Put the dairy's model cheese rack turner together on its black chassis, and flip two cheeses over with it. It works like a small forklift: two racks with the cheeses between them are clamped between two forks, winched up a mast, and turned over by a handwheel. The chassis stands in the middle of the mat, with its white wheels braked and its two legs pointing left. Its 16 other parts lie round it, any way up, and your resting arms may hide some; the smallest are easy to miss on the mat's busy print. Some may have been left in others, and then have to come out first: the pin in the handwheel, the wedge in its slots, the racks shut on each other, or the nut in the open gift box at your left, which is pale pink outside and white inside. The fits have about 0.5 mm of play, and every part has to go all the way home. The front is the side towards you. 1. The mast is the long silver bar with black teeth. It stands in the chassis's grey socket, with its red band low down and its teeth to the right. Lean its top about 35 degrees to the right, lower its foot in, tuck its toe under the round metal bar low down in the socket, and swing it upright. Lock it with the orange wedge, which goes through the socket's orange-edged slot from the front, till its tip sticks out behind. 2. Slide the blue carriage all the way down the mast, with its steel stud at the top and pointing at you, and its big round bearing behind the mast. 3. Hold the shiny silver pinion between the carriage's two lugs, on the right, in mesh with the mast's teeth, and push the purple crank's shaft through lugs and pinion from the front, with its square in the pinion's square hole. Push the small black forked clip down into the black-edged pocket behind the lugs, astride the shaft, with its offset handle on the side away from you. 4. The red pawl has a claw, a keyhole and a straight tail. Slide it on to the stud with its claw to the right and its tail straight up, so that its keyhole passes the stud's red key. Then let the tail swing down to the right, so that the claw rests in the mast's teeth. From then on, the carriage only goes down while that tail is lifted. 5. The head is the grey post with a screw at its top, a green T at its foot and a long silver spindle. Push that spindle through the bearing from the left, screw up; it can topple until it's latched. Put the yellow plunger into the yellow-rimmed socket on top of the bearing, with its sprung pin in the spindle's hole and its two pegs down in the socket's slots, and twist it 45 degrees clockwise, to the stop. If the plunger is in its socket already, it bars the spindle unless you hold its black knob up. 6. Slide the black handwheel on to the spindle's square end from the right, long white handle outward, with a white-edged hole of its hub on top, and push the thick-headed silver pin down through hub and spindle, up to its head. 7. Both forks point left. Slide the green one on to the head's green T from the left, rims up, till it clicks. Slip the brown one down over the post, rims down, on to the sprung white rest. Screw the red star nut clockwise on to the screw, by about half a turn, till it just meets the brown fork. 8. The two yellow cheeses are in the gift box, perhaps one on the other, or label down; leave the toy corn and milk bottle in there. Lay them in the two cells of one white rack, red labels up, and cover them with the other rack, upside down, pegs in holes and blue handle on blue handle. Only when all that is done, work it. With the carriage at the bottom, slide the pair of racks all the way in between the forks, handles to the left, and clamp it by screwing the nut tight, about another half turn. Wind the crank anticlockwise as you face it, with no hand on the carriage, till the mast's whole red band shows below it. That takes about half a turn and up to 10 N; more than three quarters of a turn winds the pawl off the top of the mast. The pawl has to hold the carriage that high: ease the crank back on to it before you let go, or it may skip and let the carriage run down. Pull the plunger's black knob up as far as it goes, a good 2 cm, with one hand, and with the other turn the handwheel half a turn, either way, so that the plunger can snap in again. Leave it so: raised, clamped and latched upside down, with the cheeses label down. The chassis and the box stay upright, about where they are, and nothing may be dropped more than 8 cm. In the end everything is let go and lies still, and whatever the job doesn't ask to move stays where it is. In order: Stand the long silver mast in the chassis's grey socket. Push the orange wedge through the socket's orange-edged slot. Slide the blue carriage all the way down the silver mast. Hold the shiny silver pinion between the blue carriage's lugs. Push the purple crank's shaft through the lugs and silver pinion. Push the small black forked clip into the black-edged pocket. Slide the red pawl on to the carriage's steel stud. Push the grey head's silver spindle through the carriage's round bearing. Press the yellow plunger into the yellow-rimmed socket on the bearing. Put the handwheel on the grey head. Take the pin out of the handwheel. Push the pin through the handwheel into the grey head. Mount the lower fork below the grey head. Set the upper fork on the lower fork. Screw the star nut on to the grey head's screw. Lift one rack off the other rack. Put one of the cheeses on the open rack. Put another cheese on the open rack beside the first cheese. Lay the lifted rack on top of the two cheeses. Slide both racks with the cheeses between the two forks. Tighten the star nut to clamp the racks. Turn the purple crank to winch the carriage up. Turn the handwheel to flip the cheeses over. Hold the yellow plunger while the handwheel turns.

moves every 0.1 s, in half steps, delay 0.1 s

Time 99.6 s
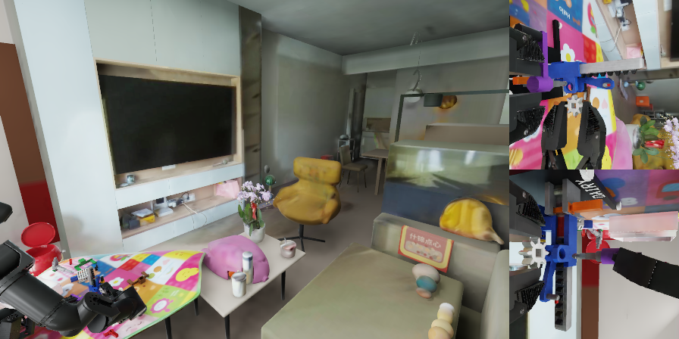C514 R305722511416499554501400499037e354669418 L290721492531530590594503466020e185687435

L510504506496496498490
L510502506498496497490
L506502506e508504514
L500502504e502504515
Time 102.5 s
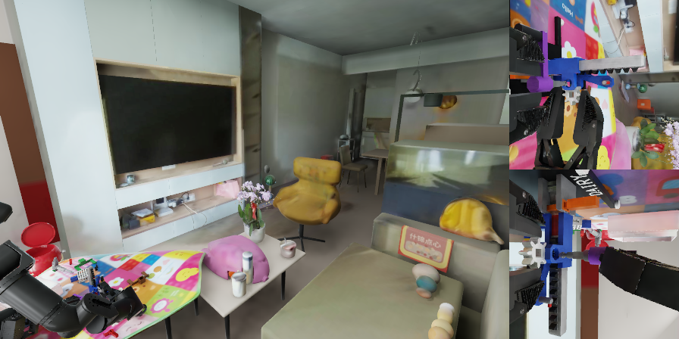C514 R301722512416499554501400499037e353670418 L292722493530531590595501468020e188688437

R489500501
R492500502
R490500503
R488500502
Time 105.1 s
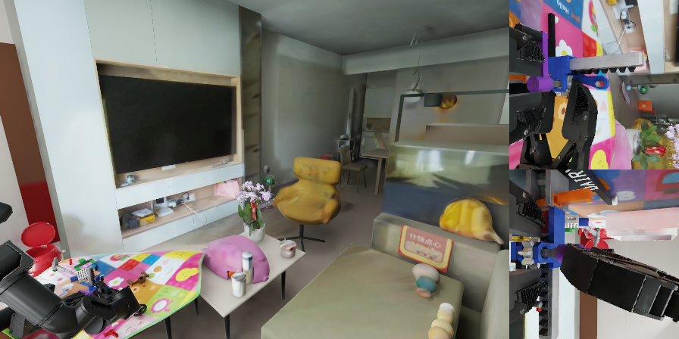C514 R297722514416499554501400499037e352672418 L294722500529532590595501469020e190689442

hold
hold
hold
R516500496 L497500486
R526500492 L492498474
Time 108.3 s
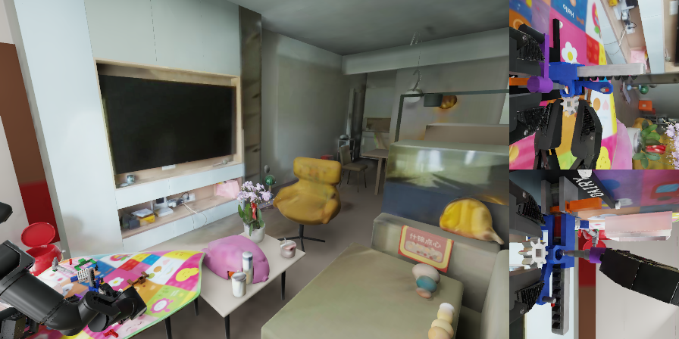C514 R305722510415498552502400500037e354669419 L292722493529532590595501469020e188688439

R496498500
R496498500
R496498500
hold
hold
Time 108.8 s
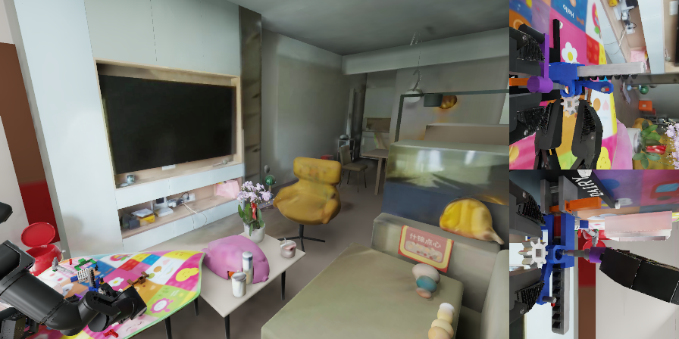C514 R305722510415498552502400500037e354669419 L292722493529532590595501469020e188688439

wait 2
R502498499
R507500496499500498490
R502498499
R496500500
R494500501
hold
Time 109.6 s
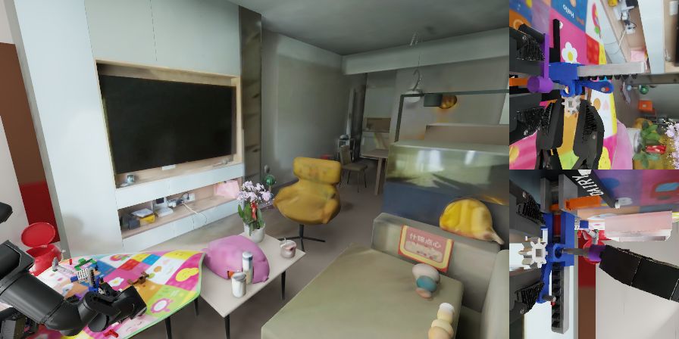C514 R305722510415499552501400500037e354669419 L292722493529532590595501469020e188688439

R498502501
hold
R498504501
R500502500
R499502498
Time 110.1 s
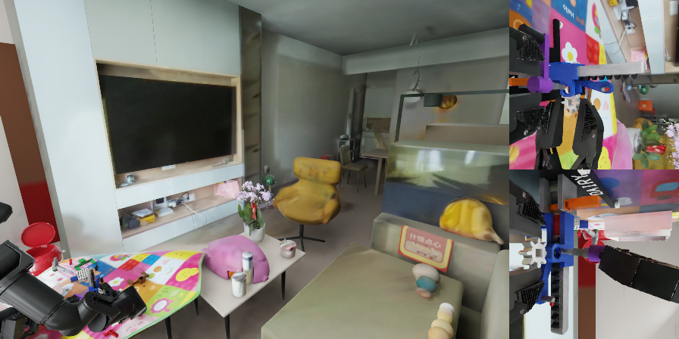C514 R304722510415499552501400500037e354669419 L292722493529532590595501469020e188688439

hold
hold
R501500497
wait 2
R499500498
R500498500
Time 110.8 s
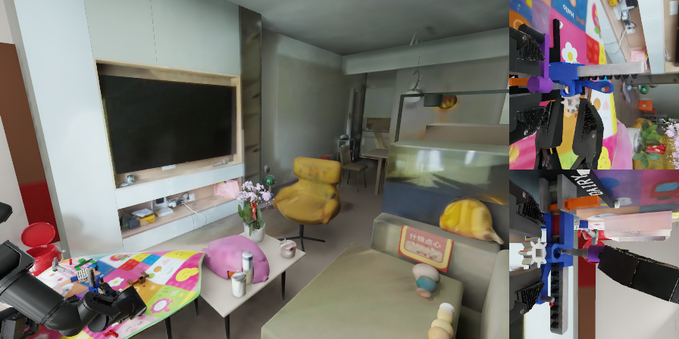C514 R304722510415499552501400500037e354669418 L292722493529532590595501469020e188688439

hold
hold
R501500502
hold
R500500500
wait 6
R490500503
R482500505
R482500505
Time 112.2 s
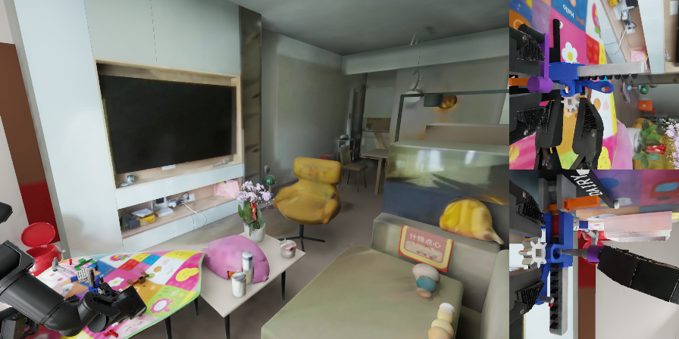C514 R303722510415499552501400500037e354669418 L292722493529532590595501469020e188688439

R490500503
R492500502
R490498503
R489498504
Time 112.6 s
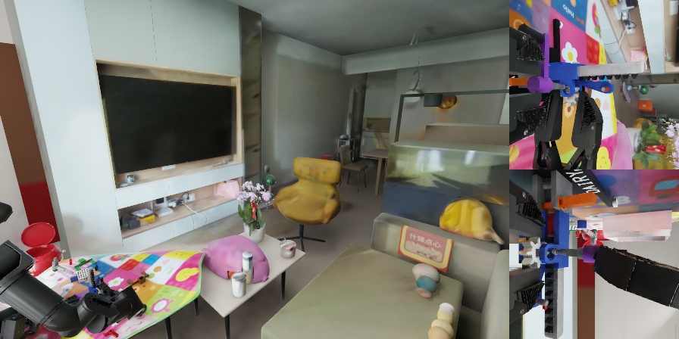C514 R301722510415499552501400500037e353670418 L292722493529532590595501469020e188688439

R489500504
R489500504
R492500502
hold
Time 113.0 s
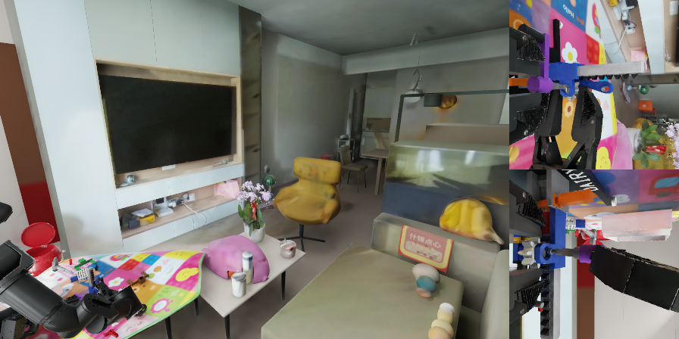C514 R299722511415499552501400500037e353670418 L292722493529532590595501469020e189688438

hold
hold
L509500495504488500490
L517500490511476499490
L518500499506484499490
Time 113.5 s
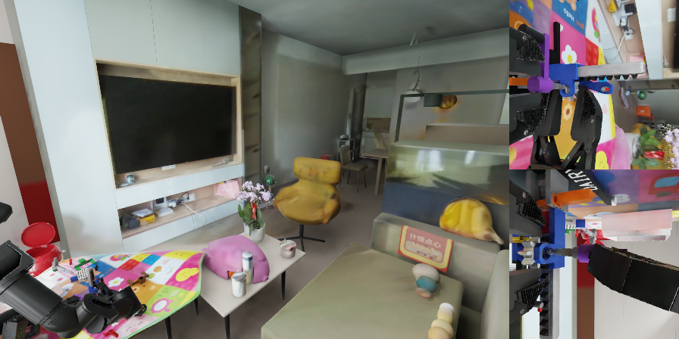C514 R299722511415499552501400500037e353671418 L293722492521529594598501478020e192688437

L514500513
L507498521
L507496517
L508496514
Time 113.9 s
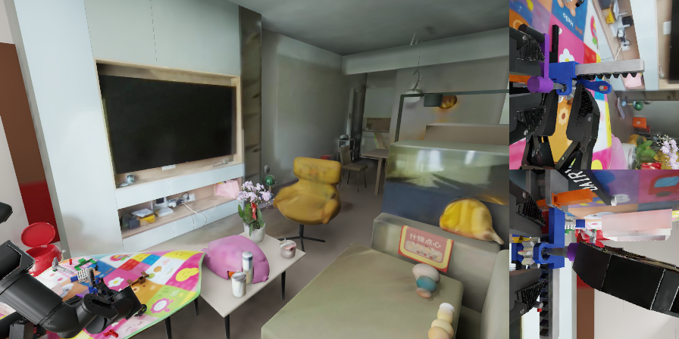C514 R299722511415499552501400500037e353671418 L295722495520529594598502479020e198688437

L503498510
L503498510
L503498510
L504498511
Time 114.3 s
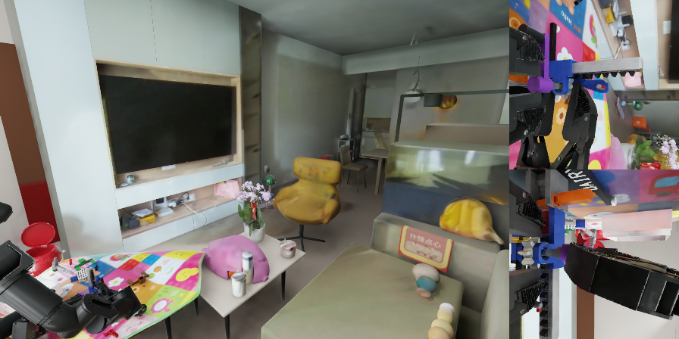C514 R299722511415499552501400500037e353671418 L296722496520528594598502479020e198689437

L504498511
L502498508
L502498503
hold
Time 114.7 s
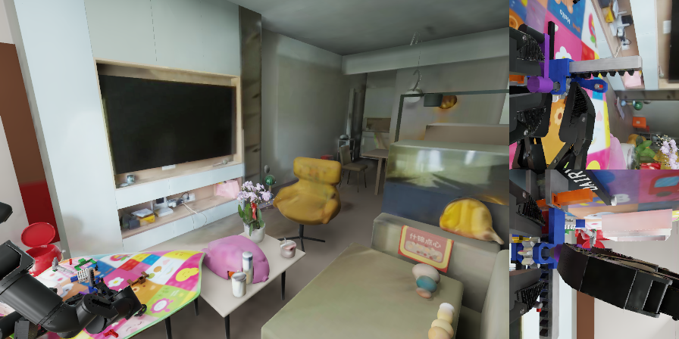C514 R299722511415499552501400500037e353671418 L296722498520528594598501479020e199689438

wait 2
L501498502
hold
L504500507
L505500513
L503500510
L502500508
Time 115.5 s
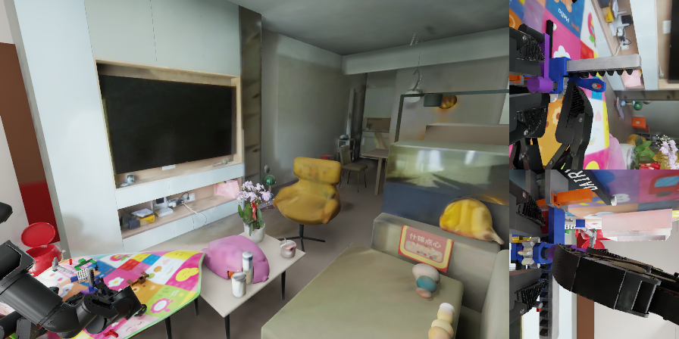C514 R299722511415499552501400500037e353671418 L297722499520528594598501479020e199689439

L503500510
L504500511
L503500510
L503500510
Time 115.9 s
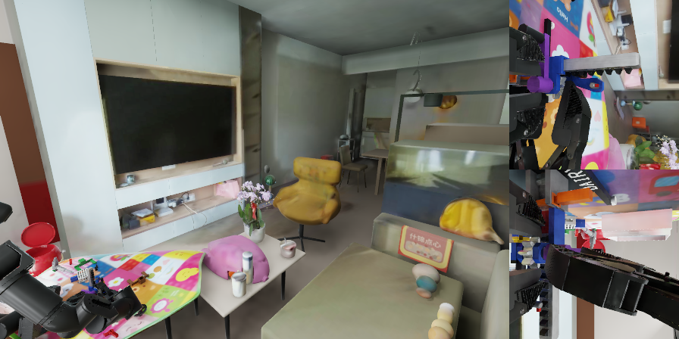C514 R299722511415499552501400500037e353671418 L297722501520528594598501479020e200689440

L503500510
L502500508
L500500504
hold
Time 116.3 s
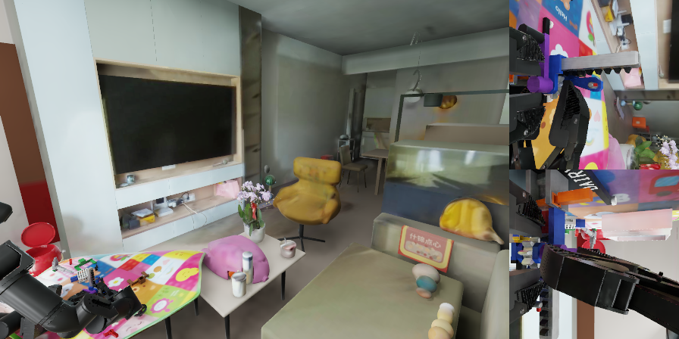C514 R299722511415499552501400500037e353671418 L298722502520529594598501479020e200689440

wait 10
R500500500500502500514 L500500504500500500514
R500500500500502500513 L500500504500500500513
R500500500500500500511 L499500503501500502511
R501498502500500500505 L501502497500500500505
hold
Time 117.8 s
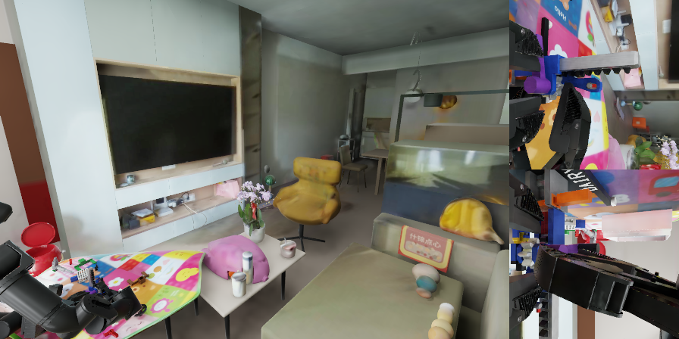C514 R299722511415499552501400500049e353671417 L298722503519528594598501479031e200689440

hold
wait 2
R519500489 L494494478
R537500479 L491488459
R531504482 L494492465
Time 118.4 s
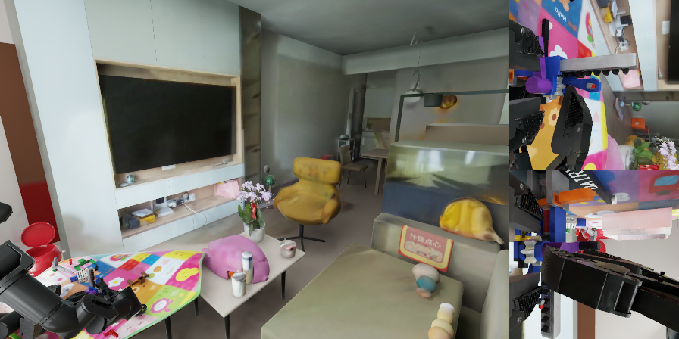C514 R302721509415499552501400500049e354669416 L297720499519528594598501480031e199689439

R529474481 L492472465
R538444474 L489448456
R531460482 L495464466
R506488494 L498492488e493496483
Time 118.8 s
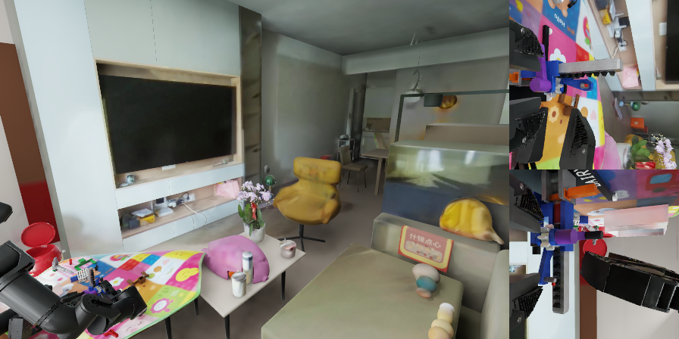C514 R309714506415499553501400500049e358666412 L296713492520528594598501479031e197688435

R495502498 L496502500e496496489
hold
hold
hold
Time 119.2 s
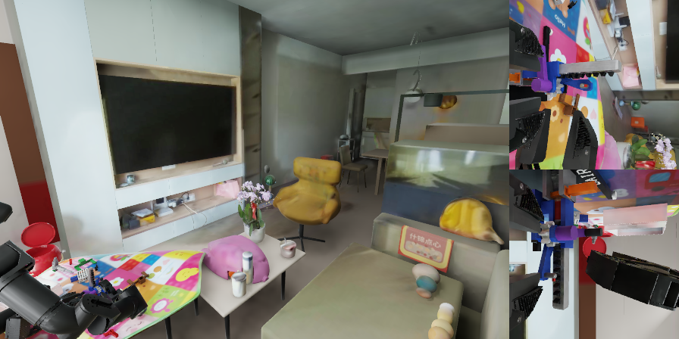C514 R309715505415499553501400500049e359665411 L295713492519528594598501479031e195688435

hold
L492500514505516502489
L485500527511532503489
L473502534514536504491
L476498534513536502500
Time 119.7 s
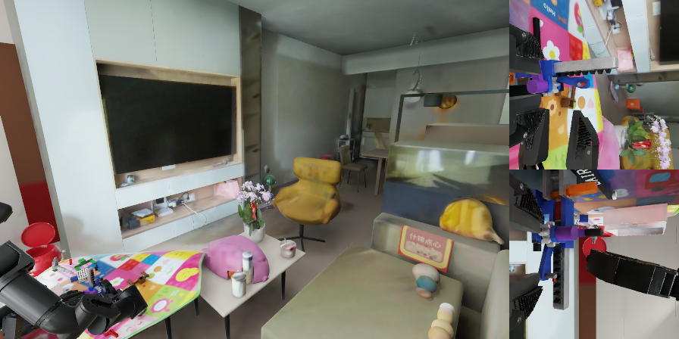C514 R309715505415499553501400500049e359665412 L294714496537523590592504462022e185687442

L477500536514536504500
L475498537515536503500
L475498537514536501500
L475500537513536502500
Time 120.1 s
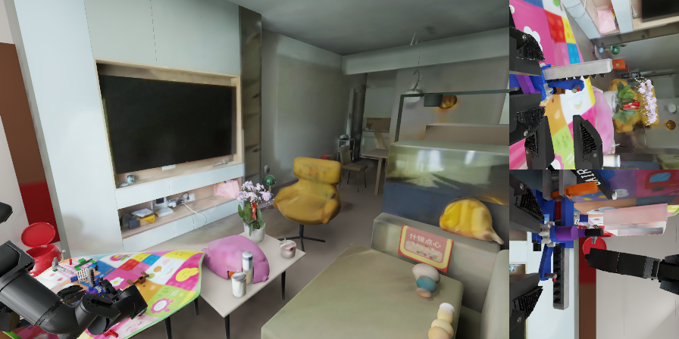C514 R309715505415499553501400500049e359665412 L290714502560516578578510438021e168683456

L475498537514536504500
L475498537515536503500e442456556
L476498539515536503500e451456551
L473502541514534504500
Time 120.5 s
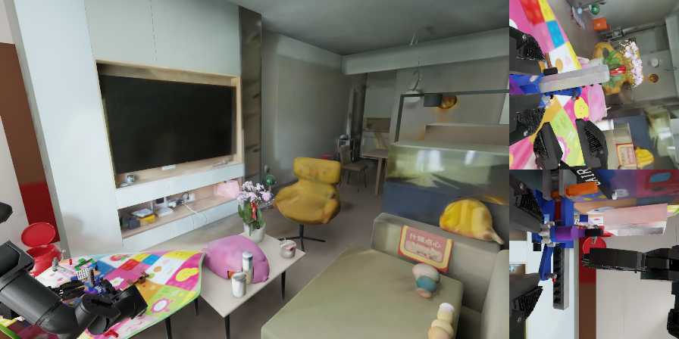C514 R309715505415499553501400500049e359665412 L286713508579511560558517420021e156674469

L470502545516532507500
L469502547518532511500
L467502555518530515500
L466504561518526520500
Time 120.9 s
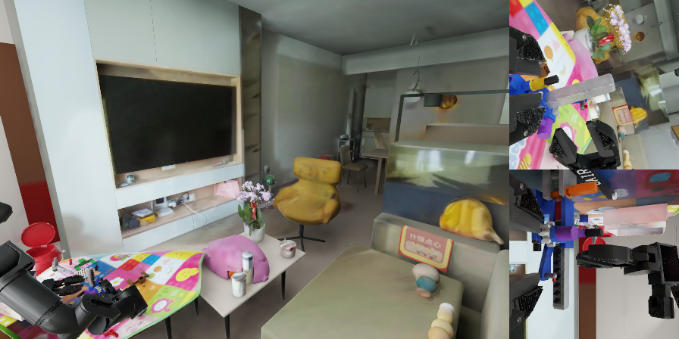C514 R309715505415499553501400500049e359665412 L280714515591512540535529411021e149665479

L465502564520524523500
L465502564520524523500
L464502566520524523500
L464502566520524523500
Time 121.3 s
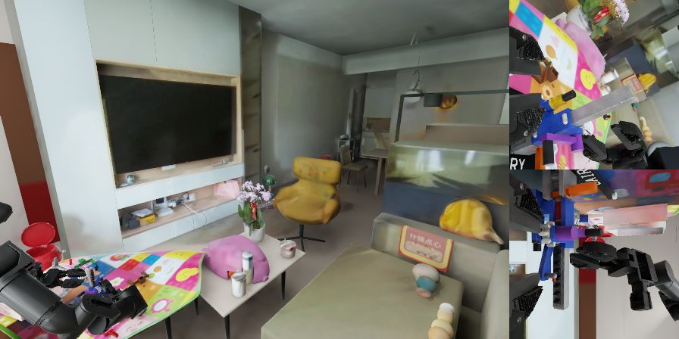C514 R309715505415499553501400500049e359665412 L273716526594523524511545411021e145656487

L464500566520524523500
L464500566520524523500
L463502569521520525500
L460504571520516528500e503484517
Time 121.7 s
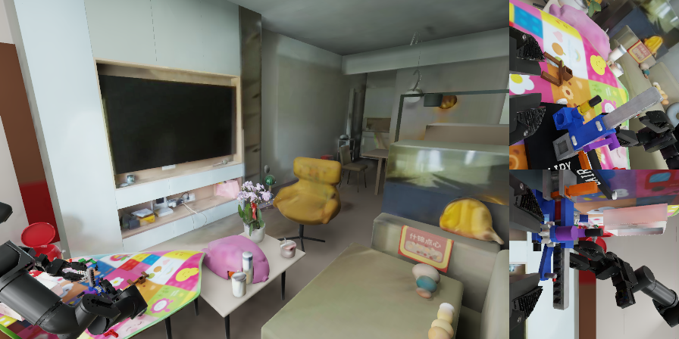C514 R309715505415499553501400500049e359665412 L266717538592538511487556418021e145650493

L476500546513508518500e501494506
L477500548512504516500
L467510551515510526500
L473502550514506520500
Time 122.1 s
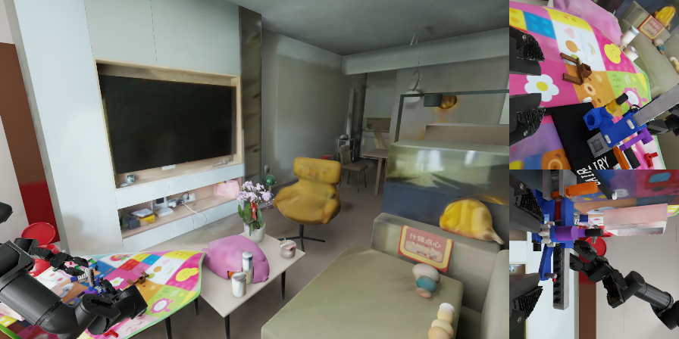C514 R309715505415499553501400500049e359665412 L260720547585552508471559425021e146648495

L474498552513506518500
L464510555515508526500
L473504550513504518500
L478504547511506519500
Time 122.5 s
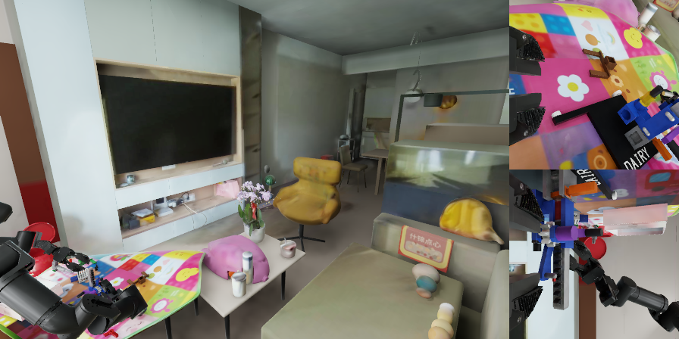C514 R309715505415499553501400500049e359665412 L254720557577563510460561432021e147647498

L470512556513508527500
L478504550511504519500
L481512548507502521500
L477528552507502528500
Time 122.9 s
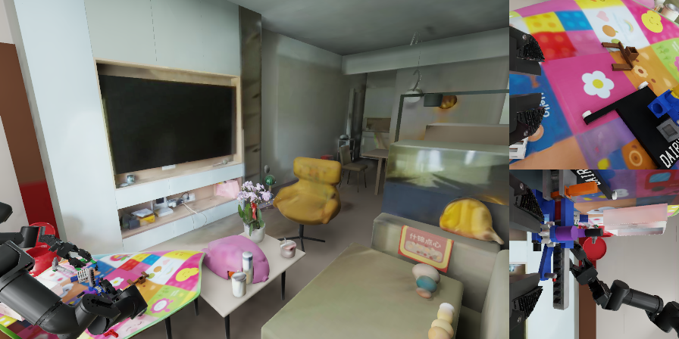C514 R309715505415499553501400500049e359665412 L248724566565575511446556438021e151647502

L484518548506502522500
L484520548503500521500
L479532556504500528500
L484528548504498523500
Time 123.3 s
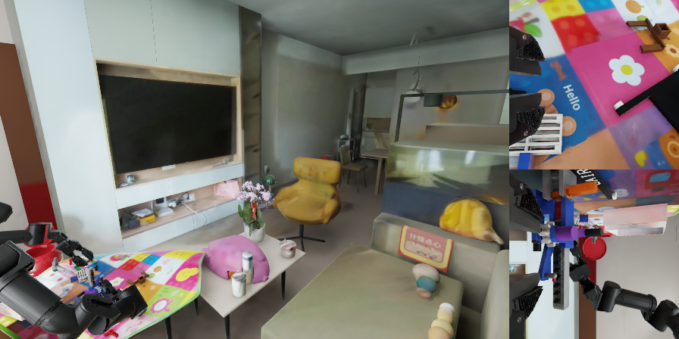C514 R309715505415499553501400500049e359665412 L244730576550586513436547440021e158649507

L485526550502498524500
L478530551501500527500
L485524547503500521500
L492512527502500512500
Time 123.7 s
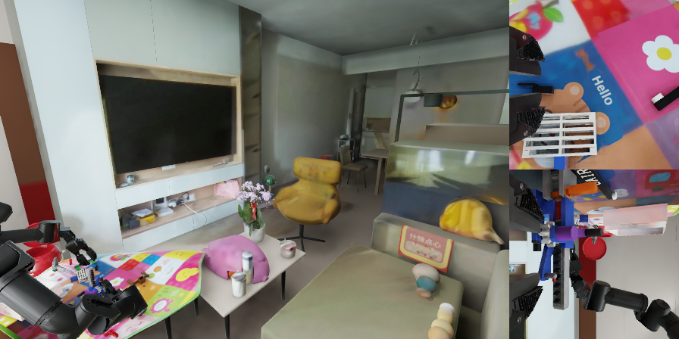C514 R309715505415499553501400500049e359665412 L240736586535593515429536440021e167651512

L492512523501500511500
L489514525501498513500
L490514524502498512500
L496510521503500510500
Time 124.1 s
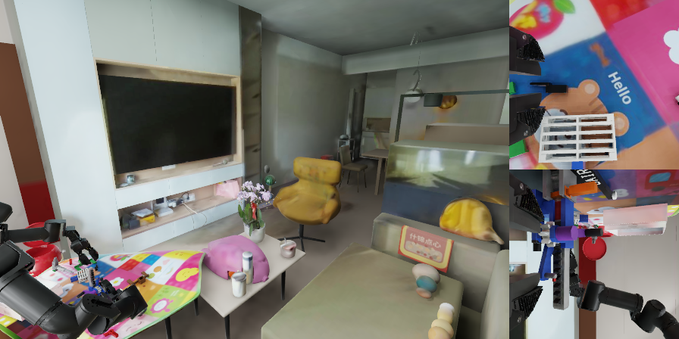C514 R309715505415499553501400500049e359665412 L238739590527595516427531439021e173651515

L493508516500500509500
L495506512499500507500
L495506512
L496506509500500504500
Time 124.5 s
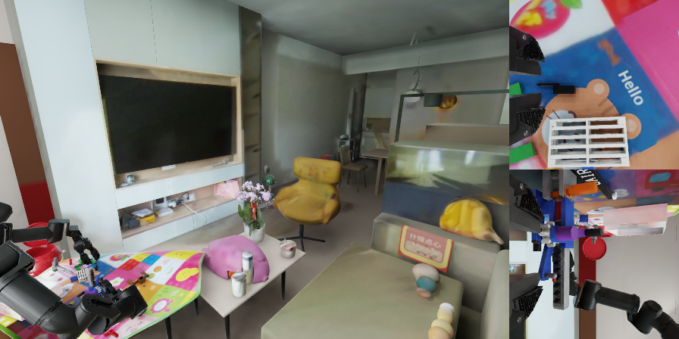C514 R309715505415499553501400500049e359665412 L237740592522596516425527439021e177651516

L495504512
L497504511500500504500
L496504509
L499500503
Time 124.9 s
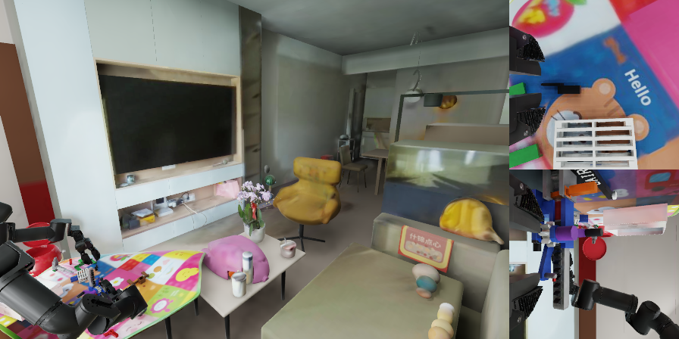C514 R309715505415499553501400500049e359665412 L237742594520597516425525439021e180651517

L498500501
hold
L497500502
L497500502
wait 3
L502514503
L503528505
L508532502
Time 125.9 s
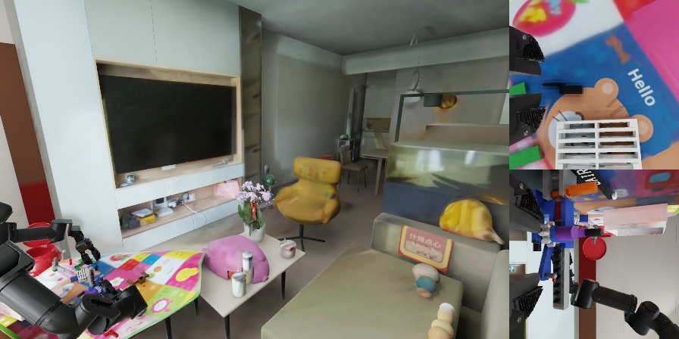C514 R309715505415499553501400500049e359665412 L236744595520597516425525439021e182652518

L508528502
L508526502
L508526502
L507514501500500500479
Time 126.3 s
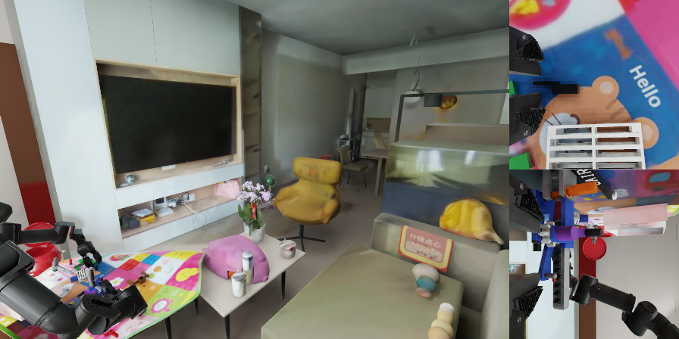C514 R309715505415499553501400500049e359665412 L237750596520597516425525439021e187653518

L504504500500500500479
L503502498500500500486
hold
L503502498
